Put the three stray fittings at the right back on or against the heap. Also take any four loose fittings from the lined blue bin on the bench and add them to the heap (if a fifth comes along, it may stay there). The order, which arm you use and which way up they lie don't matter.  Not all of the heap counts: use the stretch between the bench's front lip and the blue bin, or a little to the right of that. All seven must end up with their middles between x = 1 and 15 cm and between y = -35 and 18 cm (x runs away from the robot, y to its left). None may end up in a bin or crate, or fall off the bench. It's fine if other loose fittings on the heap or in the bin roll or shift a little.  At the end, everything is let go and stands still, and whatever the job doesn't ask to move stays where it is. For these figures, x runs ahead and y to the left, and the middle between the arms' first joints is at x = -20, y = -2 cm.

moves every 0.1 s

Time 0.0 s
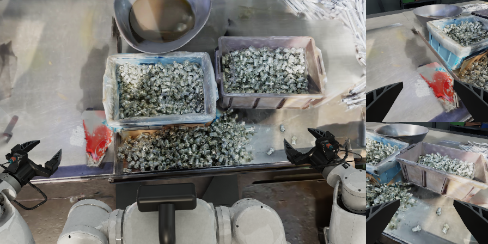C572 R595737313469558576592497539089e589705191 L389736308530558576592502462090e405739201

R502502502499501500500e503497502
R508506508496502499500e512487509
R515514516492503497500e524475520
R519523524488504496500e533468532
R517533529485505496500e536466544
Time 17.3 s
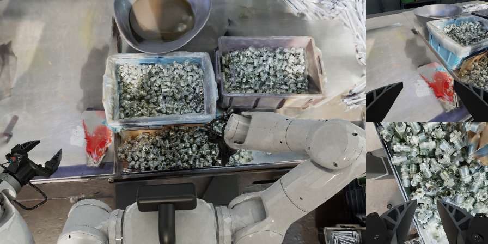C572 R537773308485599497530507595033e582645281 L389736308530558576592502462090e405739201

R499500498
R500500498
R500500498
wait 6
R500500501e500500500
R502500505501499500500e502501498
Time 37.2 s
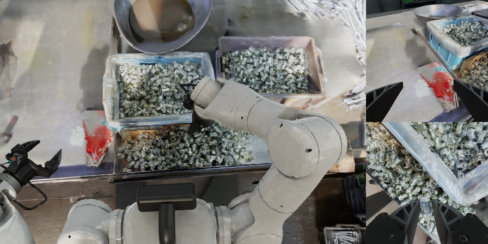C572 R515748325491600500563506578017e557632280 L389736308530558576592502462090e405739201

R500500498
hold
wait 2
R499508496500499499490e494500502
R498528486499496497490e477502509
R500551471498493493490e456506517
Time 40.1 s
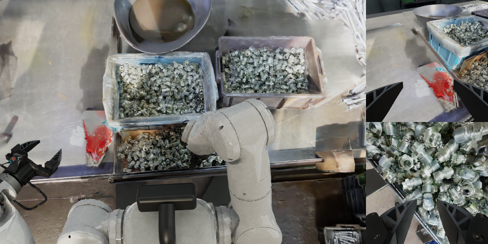C572 R517778305505600494548503588034e530638288 L389736308530558576592502462090e405739201

R481446542503488502500e522477475
R483423555508487500500e530472466
R490412555511490498500e532474462
R495417545511495498500e528481466
R498442528509498499500e519489477
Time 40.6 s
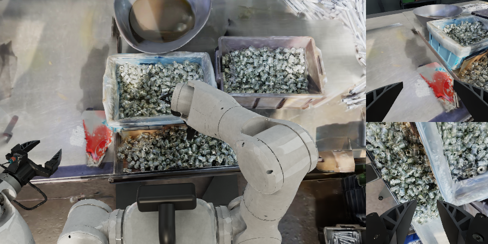C572 R514741327510599507532490594034e541627274 L389736308530558576592502462090e405739201

R497475512504499500500e508496490
R498494503
hold
hold
hold
R500502507e498502505
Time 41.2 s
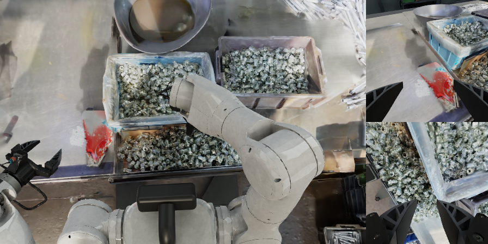C572 R514737329510599509531488594034e542628273 L389736308530558576592502462090e405739201

R499510522500496499500e493508519
R500522540500492497500e486518535
R502533551499489494500e480529547
R504542554498486492500e478538551
R506547551497485491500e477544548
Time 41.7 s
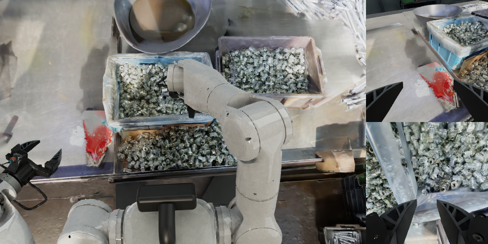C572 R515752351517598510510488599034e535639291 L389736308530558576592502462090e405739201

R508546543497486491500e479544540
R507539532498488492500e484538529
R504525518499493495500e490525517
R501510507499497498500e496510506
R501501503
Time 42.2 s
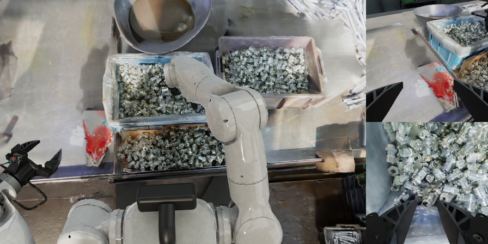C572 R517765362525596510494492599034e530653303 L389736308530558576592502462090e405739201

hold
hold
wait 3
R502505501
R503510501
R504512501
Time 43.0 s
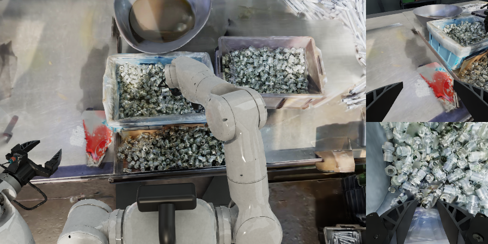C572 R518768362525596510494492599034e530654304 L389736308530558576592502462090e405739201

R504512502
R503509502
R502506502
R502504502
R502503501
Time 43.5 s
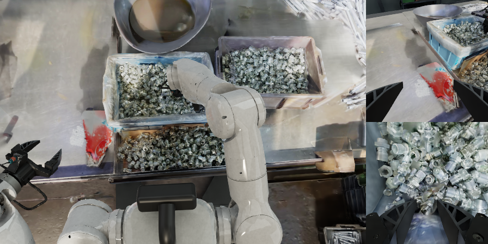C572 R519772363525596510494492599034e530657305 L389736308530558576592502462090e405739201

R501502501501501500466
R501501501500501500466
R500500500500500500481
R500500500500500500481
R500500501501500500481
R500497500
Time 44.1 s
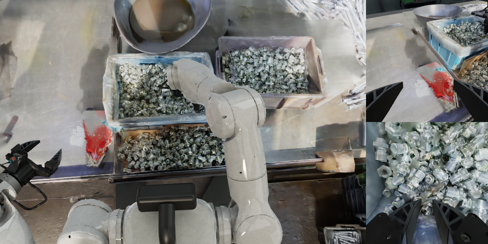C572 R519772363526596510494491599020e530657305 L389736308530558576592502462090e405739201

R500493500
R499488500
R498485500
R498485499
R498485499
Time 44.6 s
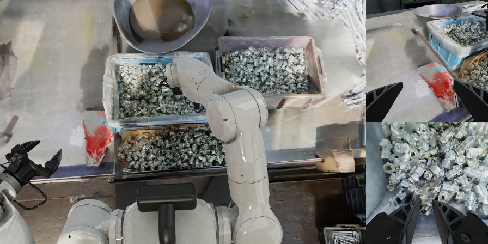C572 R519766363526596510495491599019e530653303 L389736308530558576592502462090e405739201

R497485499
R497484499
R497485499
R497485499
R498491499
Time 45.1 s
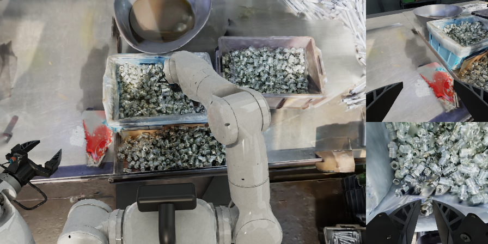C572 R518759363526596510495491599019e530650301 L389736308530558576592502462090e405739201

R499496500e505499500
Re505501502
hold
hold
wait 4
R498497495499500501490e503496498
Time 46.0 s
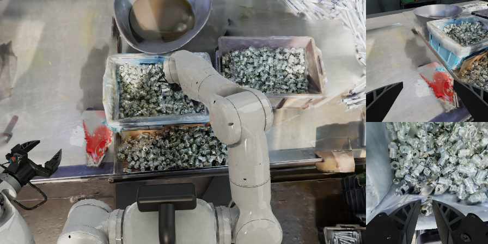C572 R518758362525596510494491599019e532648300 L389736308530558576592502462090e405739201

R491488482499501505490e510486491
R483476466499502508490e518473480
R477466452499501510490e525466470
R475462441499499510490e529464463
R478461436499498509490e530467458
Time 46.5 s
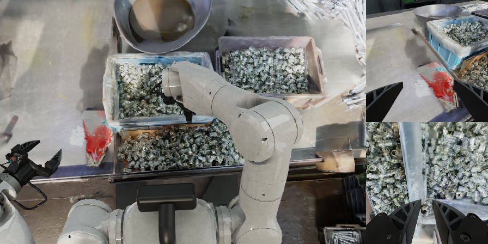C572 R508744340511599507497493600019e542636288 L389736308530558576592502462090e405739201

R483466438500496507490e528473459
R490475449501496504490e523481465
R495486467501497502490e514489477
R499494488e506496490
R500498498
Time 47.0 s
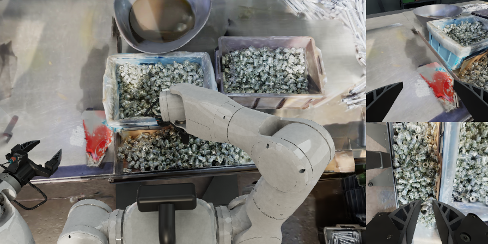C572 R504736322505600508493492599019e549628275 L389736308530558576592502462090e405739201

hold
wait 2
R500506500e497501502
R503525497498499500490e489503508
R507548491495500500490e478506515
R514563486495502500490e470510519
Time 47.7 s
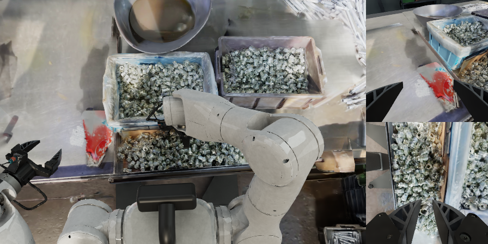C572 R504748320503600506493494600019e544630279 L389736308530558576592502462090e405739201

R519568482496504500490e467513521
R524565481498507500490e466516520
R527555483500508499490e468516517
R526540486501507498490e474514513
R519524491501505498490e484509508
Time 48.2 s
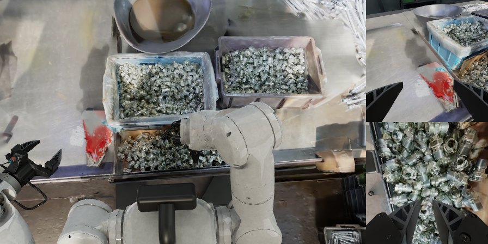C572 R514775313502600505505495600019e530637287 L389736308530558576592502462090e405739201

R510510496e493504503
R503503499
hold
hold
hold
R501500500500500500516
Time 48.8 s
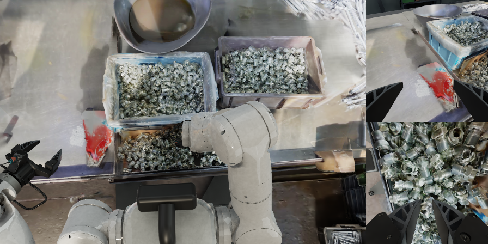C572 R515777312503600505506495600021e529637288 L389736308530558576592502462090e405739201

R501500501500500500516
R500500500500500500512
hold
hold
hold
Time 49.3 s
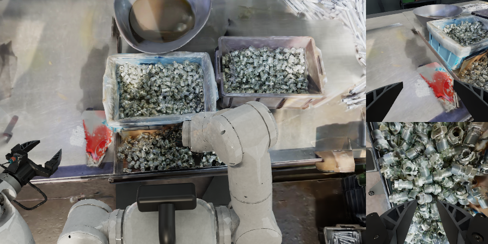C572 R515777312503600505506495600034e530637288 L389736308530558576592502462090e405739201

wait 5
R495495502499498500500e504498499
R481481507499495501500e515494496
R465460517500492503500e528489492
R457442524503491503500e536487488
R459432528506493504500e538488486
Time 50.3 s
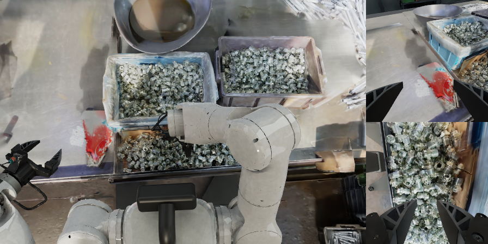C572 R503759318502600505494495600034e539634285 L389736308530558576592502462090e405739201

R467434523506496504500e534491487
R480453516505499503500e523495491
R490480507503500503500e510498496
R498495502
hold
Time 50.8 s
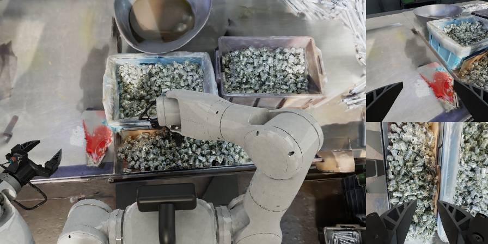C572 R496744323499599511492489599034e547632282 L389736308530558576592502462090e405739201

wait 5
R499501504e498501503
R494502514e494505508
R488505528502500501500e489510516
R483508541503500502500e485515522
R481511550503501502500e481520527
